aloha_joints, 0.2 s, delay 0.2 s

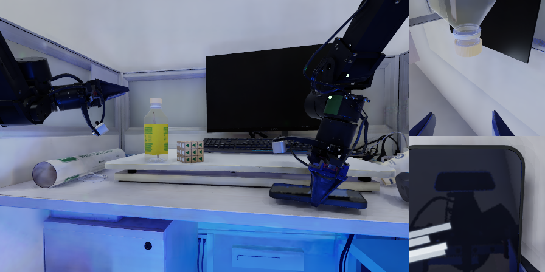R joints 4 112 72 -38 -14 -60, 388 -234 21, 14 24 -96, 90 -43 2, 79. L joints 6 128 82 77 64 155, 543 188 247, 47 -86 20, 88 48 -1, 46. Camera -27 -11 145, 100 -2 -3, -2 -100 -1
[0.105, 2.242, 1.430, 1.338, 1.111, 2.711, 0.53, 0.063, 1.953, 1.259, -0.661, -0.242, -1.040, 0.90]

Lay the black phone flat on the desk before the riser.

[0.105, 2.242, 1.430, 1.338, 1.111, 2.711, 0.53, 0.069, 1.979, 1.267, -0.673, -0.246, -1.053, 0.43]
